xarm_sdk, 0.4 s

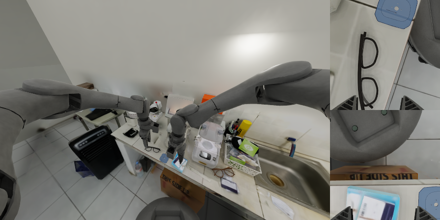R 387 -40 111, 0 0 -100, 47 88 0, 68. L 501 158 113, -1 0 -100, -98 18 1, 47. Base. Camera 51 24 712, 84 1 -54, 1 -100 0
right.set_servo_cartesian([386.6, -40.3, 111.0, 179.9, 0.1, 152.0])
right.set_gripper_position(481)
left.set_servo_cartesian([500.9, 157.8, 113.4, 179.4, 0.0, -100.2])
left.set_gripper_position(336)
base.move(0.0, 0.0, 0.0)

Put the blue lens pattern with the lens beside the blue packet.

right.set_gripper_position(484)
left.set_servo_cartesian([499.1, 159.4, 120.4, 179.6, 0.2, -100.1])
left.set_gripper_position(340)
